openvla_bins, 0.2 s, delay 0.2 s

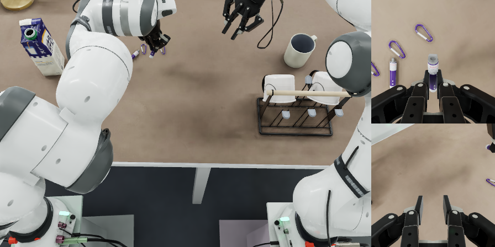R 137 -282 1055, -51 78 37, -74 -61 27, 32. L -101 -246 1094, 8 35 93, 86 45 -24, 12. Camera 998, 1 -40 -91

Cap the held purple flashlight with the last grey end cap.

129 127 128 128 128 127 94 128 130 132 127 127 128 0
